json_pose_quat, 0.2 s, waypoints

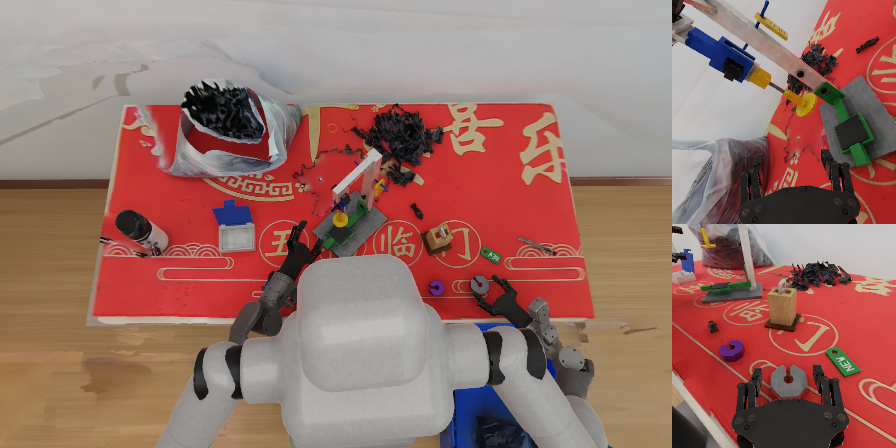R 182 -373 43, 79 57 -21, 59 -81 1, 65. L 327 92 151, 86 -47 -21, -45 -48 -75, 71. Camera 0 44 1200, 32 -1 -95, -5 -100 0
{"right": {"position": [0.182, -0.373, 0.043], "rotation": [0.188, -0.739, -0.245, -0.598], "gripper": 0.065}, "left": {"position": [0.327, 0.092, 0.151], "rotation": [0.118, -0.598, 0.495, -0.619], "gripper": 0.071}}

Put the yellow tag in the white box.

{"right": {"position": [0.181, -0.373, 0.043], "rotation": [0.190, -0.740, -0.245, -0.597]}, "left": {"position": [0.316, -0.001, 0.177], "rotation": [0.192, -0.427, 0.595, -0.653], "gripper": 0.072}}
